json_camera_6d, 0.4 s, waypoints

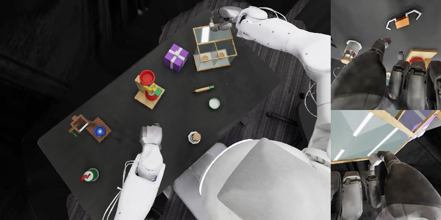R 228 -416 960, -50 18 85, 2 98 -20, 21, tips -43 -82 197, -42 -110 196, -22 -77 98, -3 -78 93, 16 -85 82. L -46 113 894, -8 9 99, -24 -97 7, 34, tips -50 71 198, -50 112 197, -28 75 100, -8 77 94, 9 86 86. Camera 996, 0 -19 -98
{"right": {"position": [0.228, -0.416, 0.960], "rotation": [0.867, 0.081, 0.492, 0.022, 0.980, -0.199], "gripper": 0.021, "thumb": [-0.043, -0.082, 0.197], "index": [-0.042, -0.110, 0.196], "middle": [-0.022, -0.077, 0.098], "ring": [-0.003, -0.078, 0.093], "little": [0.016, -0.085, 0.082]}, "left": {"position": [-0.046, 0.113, 0.894], "rotation": [-0.966, 0.237, -0.103, -0.245, -0.967, 0.069], "gripper": 0.034, "thumb": [-0.050, 0.071, 0.198], "index": [-0.050, 0.112, 0.197], "middle": [-0.028, 0.075, 0.100], "ring": [-0.008, 0.077, 0.094], "little": [0.009, 0.086, 0.086]}}

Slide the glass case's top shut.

{"right": {"position": [0.238, -0.370, 0.950], "rotation": [0.867, 0.081, 0.492, 0.022, 0.980, -0.199], "gripper": 0.007, "thumb": [-0.043, -0.082, 0.197], "index": [-0.042, -0.110, 0.196], "middle": [-0.022, -0.077, 0.098], "ring": [-0.003, -0.078, 0.093], "little": [0.016, -0.085, 0.082]}, "left": {"position": [-0.047, 0.113, 0.894], "rotation": [-0.966, 0.237, -0.104, -0.245, -0.967, 0.069], "gripper": 0.036, "thumb": [-0.049, 0.071, 0.198], "index": [-0.049, 0.111, 0.197], "middle": [-0.028, 0.075, 0.100], "ring": [-0.008, 0.077, 0.094], "little": [0.009, 0.086, 0.086]}}
